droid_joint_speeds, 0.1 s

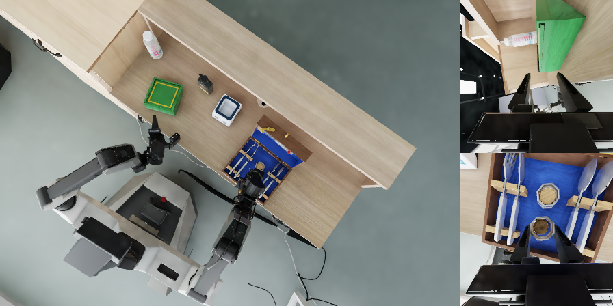R joints 4 126 -59 -20 4 0, 457 -290 80, 58 12 -81, 9 -99 -8, 39. L joints -34 155 -64 -76 67 79, 461 187 76, 81 55 -21, -23 -4 -97, 49. Camera 355 -239 1499, 10 6 -99, 51 -86 0

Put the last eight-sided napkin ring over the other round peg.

[0.04, 0.02, -0.02, 0.00, -0.03, 0.03, 1.00, 0.00, 0.00, 0.00, 0.00, 0.00, 0.00, 0.53]
